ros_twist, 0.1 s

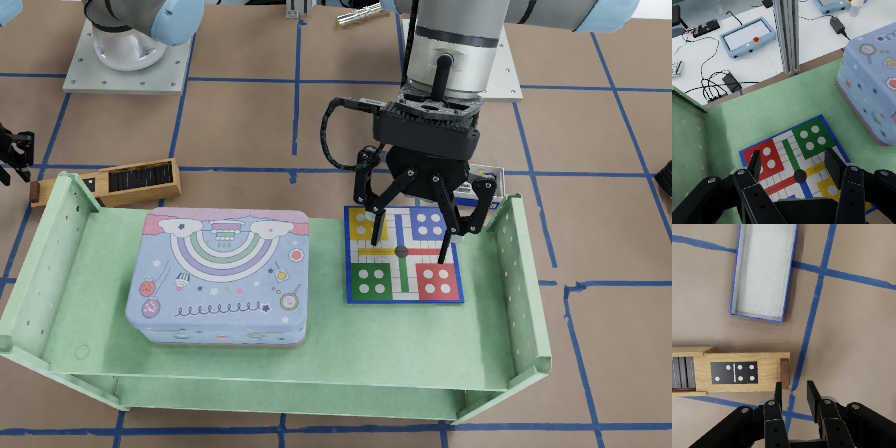R 398 -470 89, 0 1 -100, 21 -98 0, 30. L 647 142 326, 57 -11 -82, -35 -93 -13, 71. Camera 889 38 807, -49 5 -87, 1 100 5

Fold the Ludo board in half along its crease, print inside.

right_twist: {linear: {x: 0.000, y: 0.000, z: 0.000}, angular: {x: 0.00, y: 0.00, z: 0.00}}
right_gripper: {position: 0.029}
left_twist: {linear: {x: 0.018, y: 0.001, z: -0.003}, angular: {x: 0.52, y: 0.55, z: -1.27}}
left_gripper: {position: 0.080}
